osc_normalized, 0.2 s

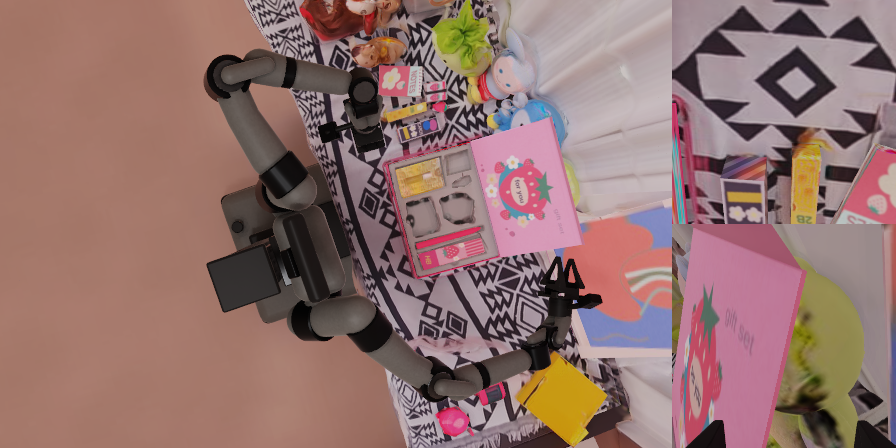R 625 -239 194, 43 90 -10, 76 -42 -49, 44. L 263 241 202, -1 0 -100, 5 100 0, 86. Base. Camera 123 79 2000, 0 -2 -100, 94 -33 1

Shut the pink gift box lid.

[0.047, 0.148, 0.018, 0.006, -0.007, -0.002, 0.00, 0.000, 0.000, 0.000, 0.000, 0.000, 0.000, -0.92, 0.000, 0.000, 0.000]
